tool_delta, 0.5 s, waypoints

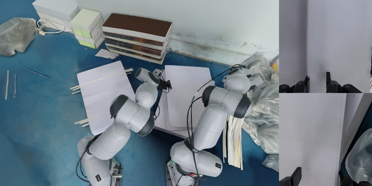R 587 1157 572, -60 80 -4, 80 60 4, 64. L 234 1124 649, 71 70 5, 70 -71 1, 29. Camera 1237, 0 88 47, 100 1 0

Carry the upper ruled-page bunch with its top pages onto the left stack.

R506470459522501499476 L497510503498499500471
